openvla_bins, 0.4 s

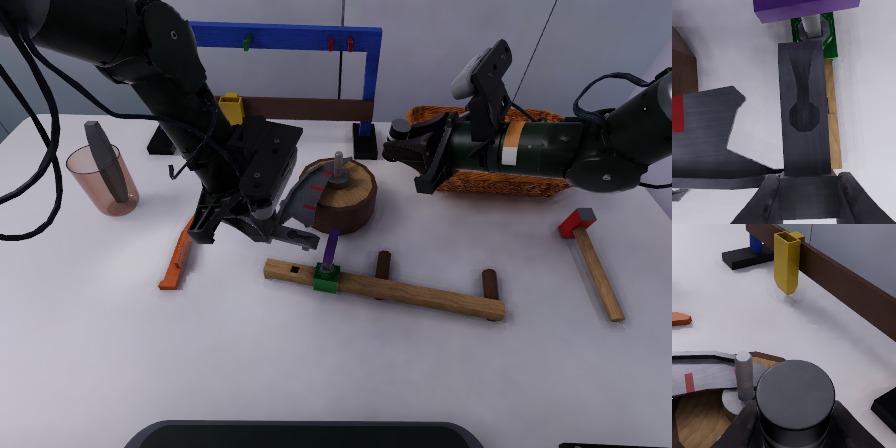R 85 -109 487, -78 -17 60, 54 -67 51, 26. L -91 0 453, 30 67 68, -24 74 -63, 24. Camera 439, 3 -65 -76

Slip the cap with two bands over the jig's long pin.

128 128 128 128 128 129 0 128 128 128 128 128 128 0
